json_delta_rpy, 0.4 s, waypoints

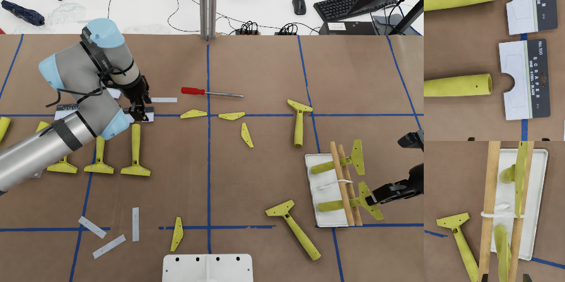R 256 -425 188, -18 28 -94, 9 -95 -30, 41. L 577 208 78, -10 -10 -99, 99 -5 -9, 70. Camera 188 6 779, 36 -2 -93, -2 -100 2

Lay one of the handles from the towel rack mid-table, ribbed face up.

{"right": {"position": {"x": 3.2, "y": 6.6, "z": -22.3}, "rotation": {"roll": 3.6, "pitch": 2.2, "yaw": -0.2}, "grip": 0.36}, "left": {"position": {"x": -83.3, "y": -81.1, "z": 107.3}, "rotation": {"roll": -18.6, "pitch": 5.9, "yaw": -16.6}, "grip": 0.62}}
